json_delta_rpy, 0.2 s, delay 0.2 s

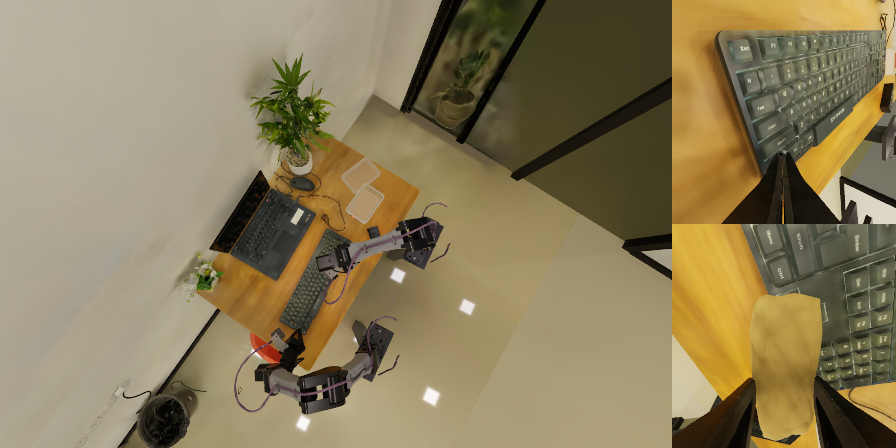R 256 -23 75, -2 -5 -100, 95 -32 0, 42. L 286 317 41, 13 -70 -70, -23 -71 66, 0. Camera 259 74 1307, 8 -17 -98, -89 -46 1

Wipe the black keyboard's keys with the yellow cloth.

{"right": {"position": {"x": -11.0, "y": -27.5, "z": -0.3}, "rotation": {"roll": -0.4, "pitch": 0.4, "yaw": -0.1}, "grip": 0.38}, "left": {"position": {"x": 2.2, "y": 2.2, "z": 1.0}, "rotation": {"roll": 1.7, "pitch": -1.9, "yaw": -3.8}, "grip": 0.17}}
